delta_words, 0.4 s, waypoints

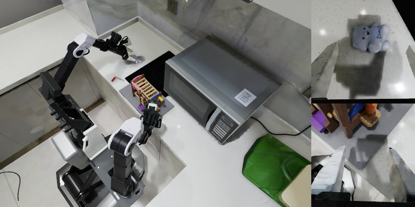R -15 910 475, 17 64 75, 98 0 -22, 57. L -170 935 986, 75 63 20, 27 -2 -96, 88. Camera 989, 0 85 53, 100 0 0

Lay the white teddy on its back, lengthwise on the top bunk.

R right 0 tipaway 0 open 1 L right 38 down 43 away 15 ccw 2 tipleft 1 open 1
